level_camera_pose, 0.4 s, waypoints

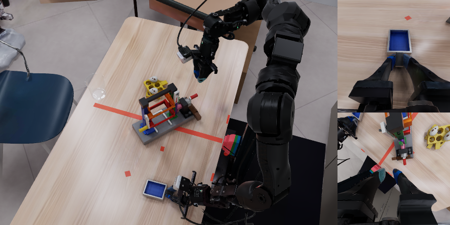R 107 927 739, -19 92 -33, -34 25 90, 19. L 5 1133 401, -84 49 22, 26 1 97, 16. Camera 1151, 0 84 54, 100 0 0
R527732435481592467466525590019 L501783350416549522526501597016

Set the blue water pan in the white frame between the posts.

R527732435481592467466525591020 L508775379436549559567500574000
